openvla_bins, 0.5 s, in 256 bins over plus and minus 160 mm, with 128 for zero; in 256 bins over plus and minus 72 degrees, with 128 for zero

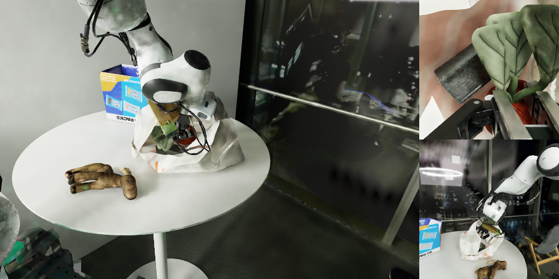R -113 -20 910, -23 51 83, -46 -80 37, 29. Camera 484, 5 -89 -45

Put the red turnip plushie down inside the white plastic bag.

123 127 142 126 129 137 0
